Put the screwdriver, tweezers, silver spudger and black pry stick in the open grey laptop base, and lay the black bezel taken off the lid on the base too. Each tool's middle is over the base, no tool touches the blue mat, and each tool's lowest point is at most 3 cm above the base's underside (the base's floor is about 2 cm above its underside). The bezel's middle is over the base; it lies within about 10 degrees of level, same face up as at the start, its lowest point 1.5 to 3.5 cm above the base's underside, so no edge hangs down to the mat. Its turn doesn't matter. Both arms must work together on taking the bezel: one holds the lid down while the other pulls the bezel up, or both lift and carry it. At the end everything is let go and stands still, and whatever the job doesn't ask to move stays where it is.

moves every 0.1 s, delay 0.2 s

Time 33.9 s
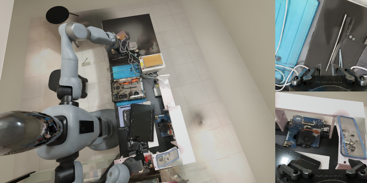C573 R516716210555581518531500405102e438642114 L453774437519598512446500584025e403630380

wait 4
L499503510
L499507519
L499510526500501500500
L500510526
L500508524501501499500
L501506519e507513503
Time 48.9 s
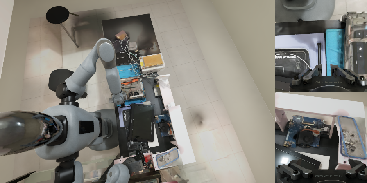C573 R516716210555581518531500405102e438642114 L464782302502600500486500599019e453631354

L503508497e504510501
L502508499
L503507499
L503506498
L502506498
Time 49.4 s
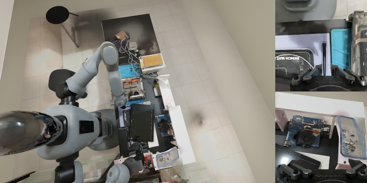C573 R516716210555581518531500405102e438642114 L464785299501600500486500599019e457635352

L502506498
L502505498
L502503499
L502501499
L502500499
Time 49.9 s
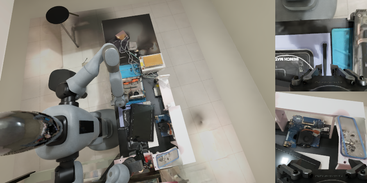C573 R516716210555581518531500405102e438642114 L465788299501600500486500599019e458637352

L502500499
L502500499
L502500499
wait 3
L501505499
L501509499
L501510500
L501509500
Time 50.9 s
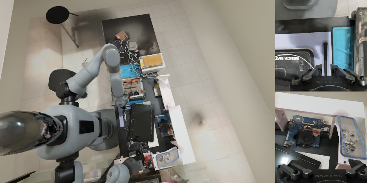C573 R516716210555581518531500405102e438642114 L465789299501600500487500599019e459638351

L501508500
L500507500
L500506501
L500505501
L500503501500499500481
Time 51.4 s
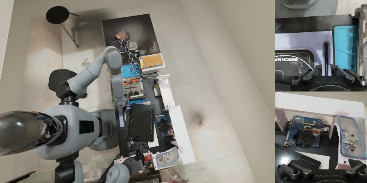C573 R516716210555581518531500405102e438642114 L466793298501600500487500599019e461642350

L499501501500499500481
L499500501500499501490
L499500501500500501494
L499500501500500500494
L499500501500500500494
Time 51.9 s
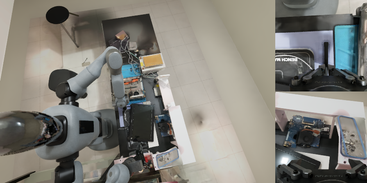C573 R516716210555581518531500405102e438642114 L466794298501600499486501599007e462643350

L490500499
L481499498
L473499497
L470499496
L471495496
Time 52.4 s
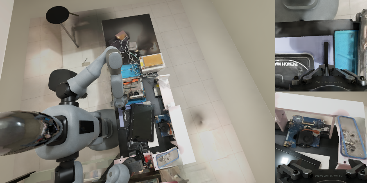C573 R516716210555581518531500405102e438642114 L463794298502600499486501599007e461643350

L472492496
L482475498
L489459499
L496461498
L496471497
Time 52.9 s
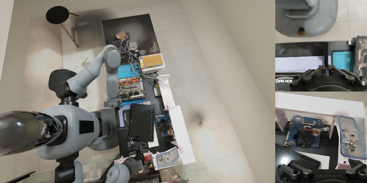C573 R516716210555581518531500405102e438642114 L450789297501600500486500599007e460641352

L497485499
L499495499
hold
hold
hold
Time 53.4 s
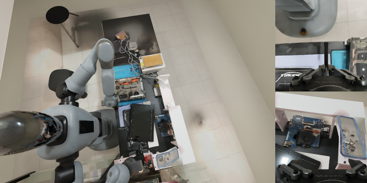C573 R516716210555581518531500405102e438642114 L449777296501600499486501599007e453631355

L501499510
L502499521
L503499531500499499494
L504499535
L503499535501499499494
L504499536
L504499537500499498494
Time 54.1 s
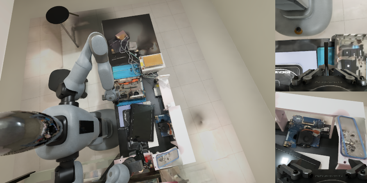C573 R516716210555581518531500405102e438642114 L450776309502600499486501599007e441627363

L505500536
L502500522
L503510513
L502517508
L500519509
